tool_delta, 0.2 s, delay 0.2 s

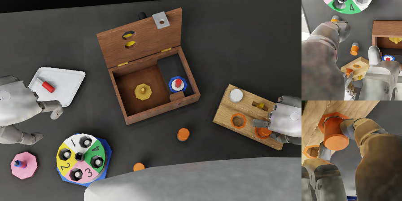R 291 856 166, -8 99 8, 78 12 -62, 24, tips -46 -82 195, -45 -113 195, -22 -77 97, -3 -81 92, 17 -86 82. L -215 689 143, 14 99 -9, 56 0 83, 35, tips -45 80 196, -43 123 196, -17 81 98, 1 83 91, 21 85 83. Camera 899, 0 96 27, 100 0 0

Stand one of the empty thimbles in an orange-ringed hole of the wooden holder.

R499499501500500501512t497505502i499498500r500500500 L500500500500500500503t500501500i500499500m500500500
